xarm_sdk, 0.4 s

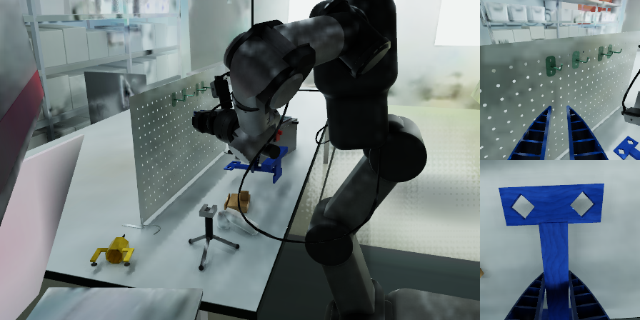R 287 -118 61, -1 3 -100, -8 -100 -3, 26. L 394 108 298, 77 -64 -1, -64 -77 0, 18. Camera -49 1175 575, 27 -90 -34, -96 -29 0
right.set_servo_cartesian([287.1, -118.0, 61.3, -178.1, 0.8, -4.6])
right.set_gripper_position(215)
left.set_servo_cartesian([394.5, 107.5, 298.3, 150.2, -89.7, -10.2])
left.set_gripper_position(150)

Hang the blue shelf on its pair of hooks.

right.set_servo_cartesian([326.0, -132.0, 131.1, -176.3, -26.3, 5.6])
right.set_gripper_position(0)
left.set_servo_cartesian([394.5, 107.7, 298.3, 161.0, -89.7, -21.0])
left.set_gripper_position(155)
